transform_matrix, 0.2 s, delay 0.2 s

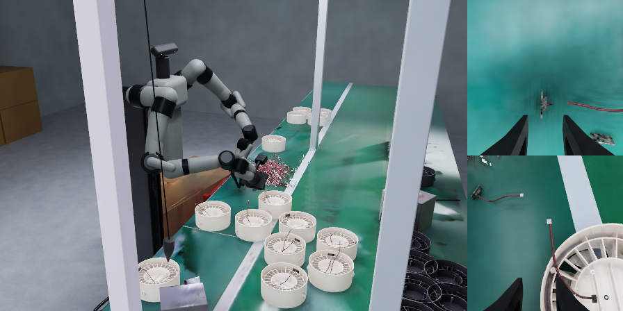R 454 -60 97, 12 70 -71, 99 -17 0, 24. L 325 59 38, 1 1 -100, 36 93 1, 25. Camera 892 -1665 845, -31 89 -34, 94 33 0
right matrix: 0.122 0.986 0.118 0.454 0.695 -0.169 0.699 -0.060 0.709 -0.004 -0.705 0.097; gripper: 0.024
left matrix: -0.932 0.361 0.006 0.325 0.361 0.932 0.007 0.059 -0.004 0.009 -1.000 0.038; gripper: 0.025

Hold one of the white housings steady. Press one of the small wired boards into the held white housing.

right matrix: 0.074 0.996 0.046 0.453 0.702 -0.085 0.707 -0.070 0.708 -0.020 -0.706 0.072; gripper: 0.025
left matrix: -0.930 0.368 -0.002 0.324 0.368 0.930 0.002 0.058 0.003 0.002 -1.000 0.015; gripper: 0.026
